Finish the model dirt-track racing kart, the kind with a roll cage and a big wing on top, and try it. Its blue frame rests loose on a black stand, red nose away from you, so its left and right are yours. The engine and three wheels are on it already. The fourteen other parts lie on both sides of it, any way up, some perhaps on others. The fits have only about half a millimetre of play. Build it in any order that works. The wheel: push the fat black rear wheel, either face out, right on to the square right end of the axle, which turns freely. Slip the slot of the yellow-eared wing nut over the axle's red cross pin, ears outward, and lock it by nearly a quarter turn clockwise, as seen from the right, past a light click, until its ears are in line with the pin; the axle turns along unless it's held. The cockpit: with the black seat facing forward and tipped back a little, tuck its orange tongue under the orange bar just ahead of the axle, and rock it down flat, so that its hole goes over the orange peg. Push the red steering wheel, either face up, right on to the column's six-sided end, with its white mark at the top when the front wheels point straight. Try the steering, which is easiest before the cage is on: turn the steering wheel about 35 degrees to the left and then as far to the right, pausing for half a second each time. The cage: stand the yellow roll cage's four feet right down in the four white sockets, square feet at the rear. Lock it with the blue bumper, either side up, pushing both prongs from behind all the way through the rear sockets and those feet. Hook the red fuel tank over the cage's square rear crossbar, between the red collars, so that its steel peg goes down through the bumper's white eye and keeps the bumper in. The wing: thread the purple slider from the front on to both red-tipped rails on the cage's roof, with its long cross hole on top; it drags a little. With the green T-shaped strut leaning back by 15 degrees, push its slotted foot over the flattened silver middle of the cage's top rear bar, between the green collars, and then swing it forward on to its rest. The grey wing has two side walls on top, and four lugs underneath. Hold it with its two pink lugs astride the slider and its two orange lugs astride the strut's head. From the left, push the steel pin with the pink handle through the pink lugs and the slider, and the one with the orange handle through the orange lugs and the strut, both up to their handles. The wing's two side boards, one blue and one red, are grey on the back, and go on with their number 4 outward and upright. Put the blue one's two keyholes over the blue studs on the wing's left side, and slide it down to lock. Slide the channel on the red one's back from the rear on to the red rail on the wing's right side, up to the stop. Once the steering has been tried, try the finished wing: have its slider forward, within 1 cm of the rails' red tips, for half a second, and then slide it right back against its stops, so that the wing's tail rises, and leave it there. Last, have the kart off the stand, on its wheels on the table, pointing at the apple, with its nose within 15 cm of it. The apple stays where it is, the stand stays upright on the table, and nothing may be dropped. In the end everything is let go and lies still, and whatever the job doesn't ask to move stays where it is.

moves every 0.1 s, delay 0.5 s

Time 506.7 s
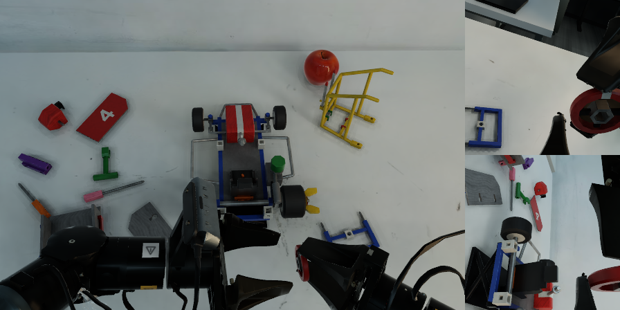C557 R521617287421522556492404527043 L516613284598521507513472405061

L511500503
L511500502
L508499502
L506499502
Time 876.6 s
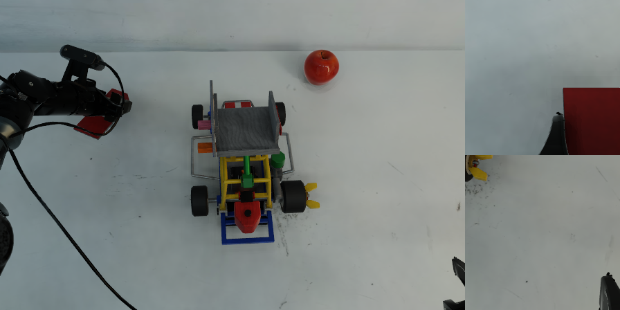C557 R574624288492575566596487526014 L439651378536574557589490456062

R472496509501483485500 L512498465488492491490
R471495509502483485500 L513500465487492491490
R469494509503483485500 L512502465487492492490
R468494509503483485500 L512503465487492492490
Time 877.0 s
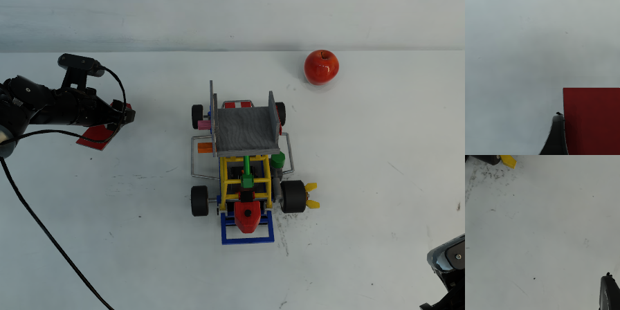C557 R567625290490577563588477542014 L443648368537576553591481463062

R467493508504482485500 L511504466487492493490
R466494507504482485500 L511504467486493494490
R465493506504482485500 L511505468486493494490
R464493506504482485500 L510506468486492494490
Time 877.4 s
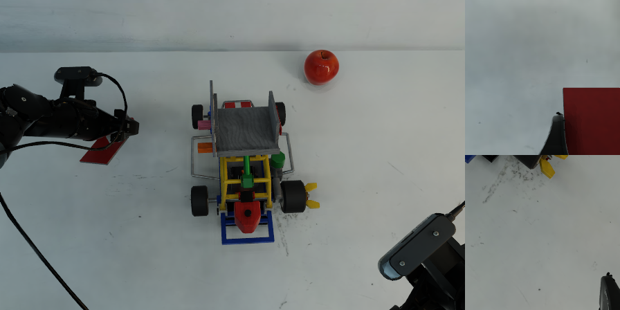C557 R556624292489578561572464559014 L447646357540579547591468475062

R463494505505482485504 L510506469486492495490
R463494504505481484500 L510507470486492495490
R463495503505481484500 L510507470486492495490
R462496503504481484500 L511507470486492496490
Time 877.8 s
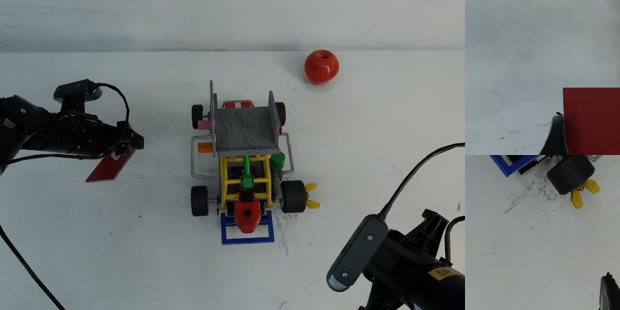C557 R543623294487578561552453572014 L451645347542581540590459488062

R462497502504482484500 L511508470485492496490
R462498501504482484500 L511508470485492496490
R463499501504482484500 L511509471485491497490
R464500500504481484500 L512509471486491497490
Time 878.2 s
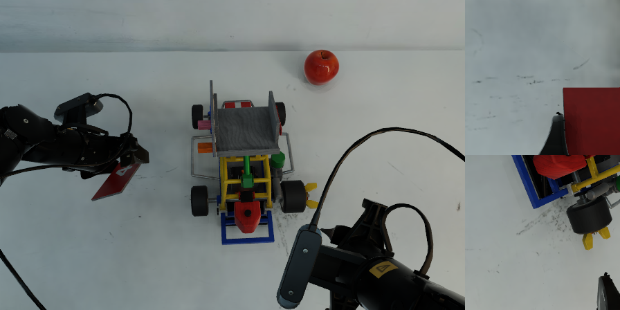C557 R529622295484578561527444578017 L454645338544584532588453503062

R464501500504481483500 L513509471486491498490
R464502499503482483500 L513510470485491498490
R465503498503482484500 L515511469485491499490
R466504498502482484500 L516512469485491499490
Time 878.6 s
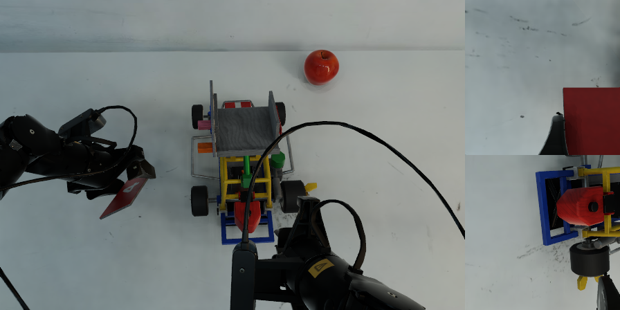C557 R514622295483579559500440580017 L458646329545586524585450519062

R479503498501488489500 L511510478490494500490
R483504498501490490500 L511510479491495500490
R484504497500491491500 L511511479492496500490
R483504497500491491500 L512511479492495500490
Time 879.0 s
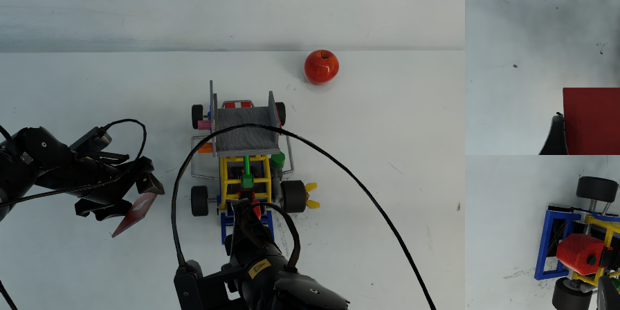C557 R501623294482579558472439574017 L463648320546588516580452535062

R488503497500493492500 L509510484493496501490
R491503498500494493500 L507508488495497501490
R492503498500495494500 L505507491497498501490
R493502498500495494500 L504507492498498501490
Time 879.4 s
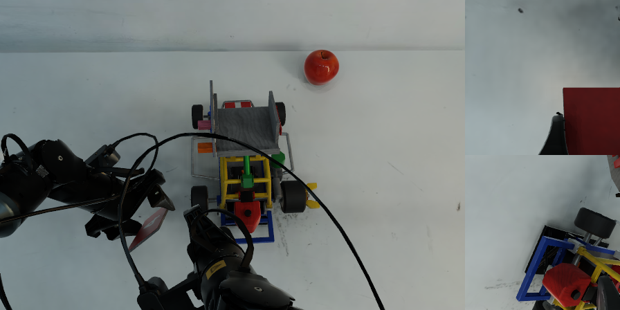C557 R491624293483581557453443567017 L468650313545589510577456546062

R493502498500495495500 L503507493498498501490
R494501498500496495500 L503507494
R495501498500496495500 L502507494498498501490
R495502498500496495500 L503507494
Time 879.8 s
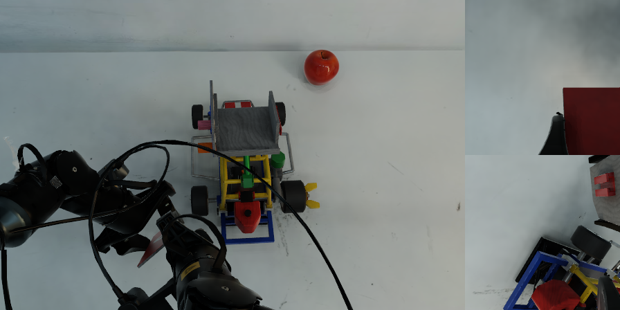C557 R486626293483582555443447562017 L471652308545589505575459552062

R497501499500498496500 L501506495
L500505497
R502499499 L499505499
R503499499 L499505499
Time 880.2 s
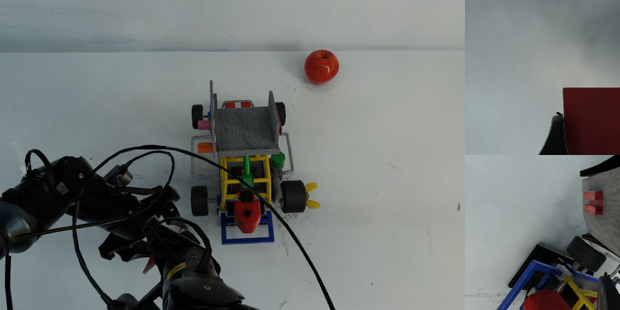C557 R483627292483583554436449558017 L473653306545589504574461554062

R503499499 L499505499
R502499500 L499504499
L499504499
L499503499
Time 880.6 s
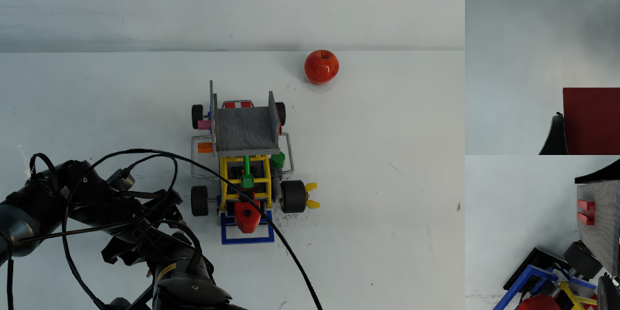C557 R481627292484583553433451556017 L474653305544590503574461555062

L499502499
hold
hold
hold
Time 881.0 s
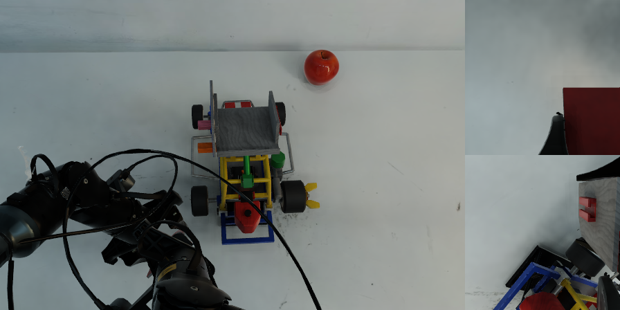C557 R482627292485583553433452556017 L474654305544590504574462555062

R498508505
R497514509
R496516511
R496515511
R498513512
R499512511
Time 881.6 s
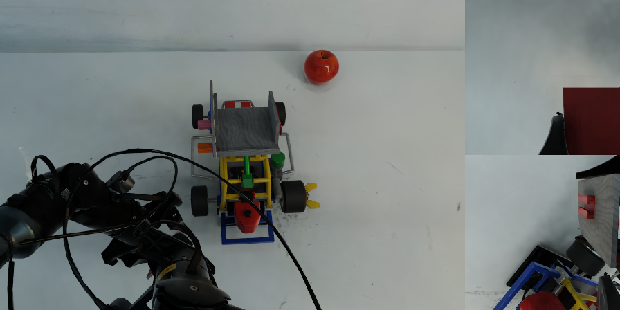C557 R482627292486583553433452557017 L474654304544590503574462556062

R500510510
R500509508
R500508508
R500508509
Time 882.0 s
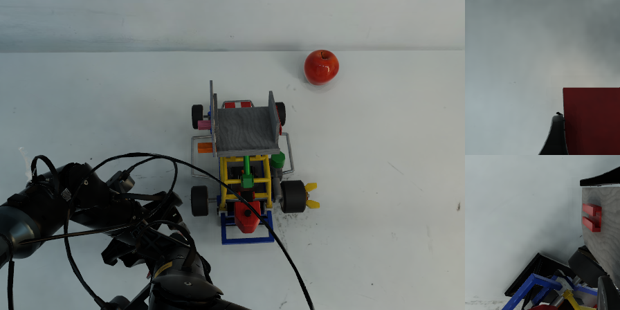C557 R480632293485584553432453556017 L474654304544590503574462556062

R500508509
R501506507
R501504505
R501502504
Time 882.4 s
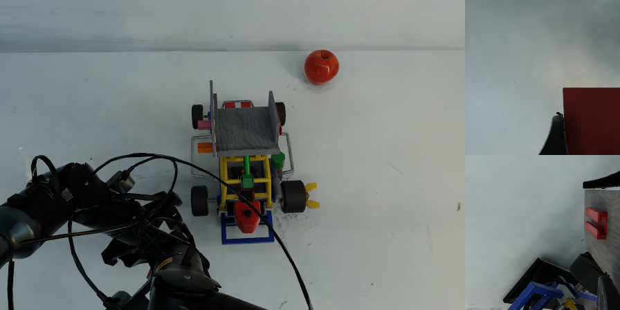C557 R479635295485584552432453556017 L474654304544590503574462556062

R501502504
R501502504
R502502504
R502501504
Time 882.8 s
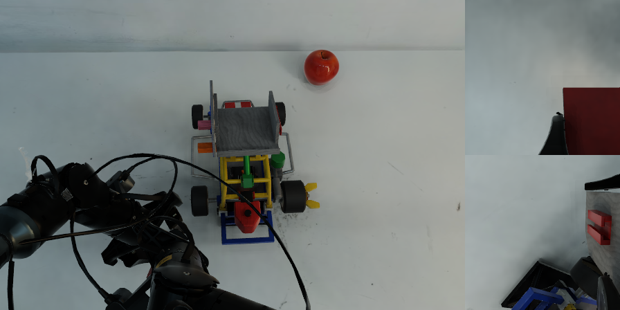C557 R479636296485584552432453556017 L474654304544590503574462556062

R501501503
hold
hold
R500500500500500500484
R500500499500500500484
